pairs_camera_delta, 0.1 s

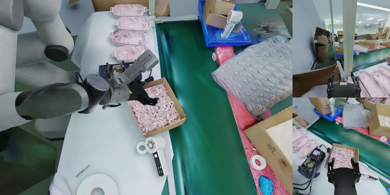R 7 -20 688, 56 -5 83, 58 73 -35, 69. L -72 -623 1032, 95 30 11, -22 86 -45, 69. Camera 790, -1 -46 -89

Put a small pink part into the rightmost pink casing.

R: position x=+9 y=+1 z=+50 rotation rx=-4.3 ry=-7.0 rz=-1.4
